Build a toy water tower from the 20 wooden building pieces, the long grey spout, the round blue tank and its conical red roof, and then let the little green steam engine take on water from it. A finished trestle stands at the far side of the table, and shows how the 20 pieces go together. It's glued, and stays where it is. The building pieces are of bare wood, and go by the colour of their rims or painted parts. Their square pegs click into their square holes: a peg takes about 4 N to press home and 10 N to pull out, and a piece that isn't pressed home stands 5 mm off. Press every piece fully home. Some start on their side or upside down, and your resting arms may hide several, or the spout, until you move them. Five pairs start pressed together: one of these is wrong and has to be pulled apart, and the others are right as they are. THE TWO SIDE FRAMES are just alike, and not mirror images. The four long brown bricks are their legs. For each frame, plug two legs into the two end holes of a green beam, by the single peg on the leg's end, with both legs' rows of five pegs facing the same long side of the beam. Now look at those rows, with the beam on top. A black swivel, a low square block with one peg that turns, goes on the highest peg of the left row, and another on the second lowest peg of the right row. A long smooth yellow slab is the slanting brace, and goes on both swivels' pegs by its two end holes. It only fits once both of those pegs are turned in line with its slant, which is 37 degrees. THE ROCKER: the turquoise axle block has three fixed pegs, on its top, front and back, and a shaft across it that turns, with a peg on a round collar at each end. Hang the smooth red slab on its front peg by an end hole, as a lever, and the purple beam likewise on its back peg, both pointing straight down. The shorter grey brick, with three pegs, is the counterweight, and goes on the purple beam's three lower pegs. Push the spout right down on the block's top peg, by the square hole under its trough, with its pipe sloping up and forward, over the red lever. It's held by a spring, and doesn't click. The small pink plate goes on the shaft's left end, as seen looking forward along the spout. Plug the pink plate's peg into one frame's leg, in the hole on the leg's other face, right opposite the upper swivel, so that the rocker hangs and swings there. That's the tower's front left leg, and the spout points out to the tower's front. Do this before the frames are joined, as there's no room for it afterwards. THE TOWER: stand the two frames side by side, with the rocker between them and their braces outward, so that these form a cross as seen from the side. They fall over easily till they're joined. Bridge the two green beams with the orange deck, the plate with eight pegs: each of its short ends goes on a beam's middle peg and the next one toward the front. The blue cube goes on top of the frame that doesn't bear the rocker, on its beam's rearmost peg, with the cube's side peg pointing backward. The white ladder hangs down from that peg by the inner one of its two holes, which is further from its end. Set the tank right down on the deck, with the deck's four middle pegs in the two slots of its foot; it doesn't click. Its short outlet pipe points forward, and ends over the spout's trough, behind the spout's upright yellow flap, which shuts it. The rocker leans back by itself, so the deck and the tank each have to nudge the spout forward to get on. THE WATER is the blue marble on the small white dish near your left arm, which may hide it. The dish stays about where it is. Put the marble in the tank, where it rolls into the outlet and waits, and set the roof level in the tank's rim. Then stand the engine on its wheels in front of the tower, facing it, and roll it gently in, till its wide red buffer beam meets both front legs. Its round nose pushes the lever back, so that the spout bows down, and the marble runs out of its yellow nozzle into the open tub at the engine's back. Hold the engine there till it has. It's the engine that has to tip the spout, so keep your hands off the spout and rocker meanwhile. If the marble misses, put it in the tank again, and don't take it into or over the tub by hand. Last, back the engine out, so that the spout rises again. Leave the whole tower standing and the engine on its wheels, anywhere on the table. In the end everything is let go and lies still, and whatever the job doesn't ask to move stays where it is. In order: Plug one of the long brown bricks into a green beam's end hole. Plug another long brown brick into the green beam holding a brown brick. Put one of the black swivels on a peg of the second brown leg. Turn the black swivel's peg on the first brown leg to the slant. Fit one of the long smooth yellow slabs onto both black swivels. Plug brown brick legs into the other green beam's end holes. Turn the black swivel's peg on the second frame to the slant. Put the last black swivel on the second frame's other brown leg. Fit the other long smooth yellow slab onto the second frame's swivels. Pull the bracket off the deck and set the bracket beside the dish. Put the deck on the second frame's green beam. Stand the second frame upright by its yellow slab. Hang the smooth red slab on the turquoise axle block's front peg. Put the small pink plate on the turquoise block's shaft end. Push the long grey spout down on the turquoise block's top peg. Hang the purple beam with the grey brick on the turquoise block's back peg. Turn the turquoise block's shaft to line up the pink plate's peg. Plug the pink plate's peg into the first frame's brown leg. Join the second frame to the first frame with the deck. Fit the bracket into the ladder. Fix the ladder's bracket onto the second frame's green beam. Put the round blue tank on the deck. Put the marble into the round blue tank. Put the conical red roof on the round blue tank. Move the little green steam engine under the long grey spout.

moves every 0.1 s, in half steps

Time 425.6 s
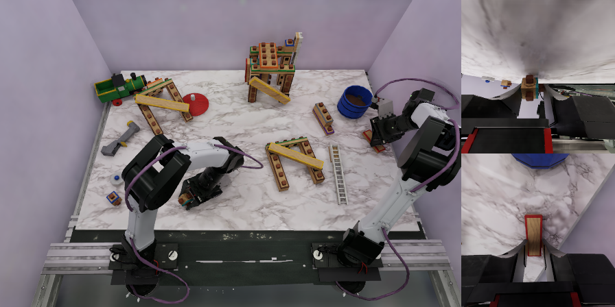C561 R637709380483591537592501540031 L465709320454587481557513419043

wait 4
R500480500 L503478499500500500490
R500462500 L504456501501500498490
R487444498499500504490 L518444509513496492490
R473426497500502507490 L532440517524494485490
R452416497501504513490 L544454520533490479490
R432410493501506517490 L551466522537486477490
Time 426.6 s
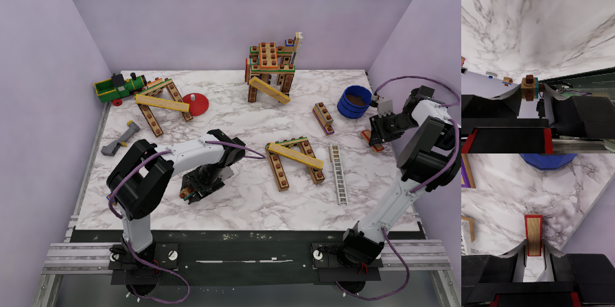C561 R633706379480592534592506539031 L468700322462592490560516422043

R417412488500506522490 L554478524535484476490
R412418485498508525490 L561486531538484472490
R427432483498508521490 L556494532534486474490
R426440477494510523490 L562492534535486473490
R422446470492510526490 L565488536536484471490
